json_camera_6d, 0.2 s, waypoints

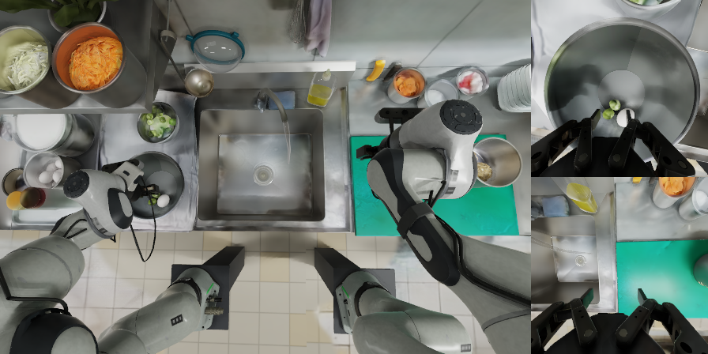R 339 -59 775, 4 12 99, 100 1 -4, 88. L -440 62 954, 5 12 99, 98 -20 -3, 56. Camera 1018, -5 -12 -99
{"right": {"position": [0.339, -0.059, 0.775], "rotation": [0.012, -0.993, 0.121, 0.999, 0.007, -0.041], "gripper": 0.088}, "left": {"position": [-0.440, 0.062, 0.954], "rotation": [-0.196, -0.972, 0.132, 0.979, -0.201, -0.027], "gripper": 0.056}}

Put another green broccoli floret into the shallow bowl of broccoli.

{"right": {"position": [0.339, -0.059, 0.775], "rotation": [0.012, -0.993, 0.121, 0.999, 0.007, -0.042], "gripper": 0.088}, "left": {"position": [-0.440, 0.061, 0.967], "rotation": [-0.196, -0.972, 0.130, 0.979, -0.201, -0.027], "gripper": 0.056}}
